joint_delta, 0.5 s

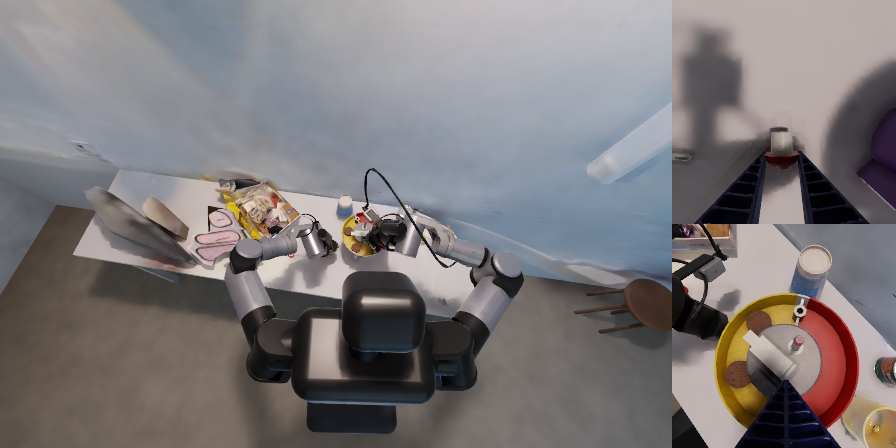R joints -67 -58 51 -120 -64 73 -57, 420 -62 242, 42 37 -83, 68 -73 2, 0. L joints -74 48 -92 -88 70 44 7, 408 106 23, 22 -19 -96, 24 -94 24, 31. Camera -1 53 1270, 40 2 -92, 2 -100 -1

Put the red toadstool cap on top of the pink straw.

R836293427395723194524500 L448560529450600562522469
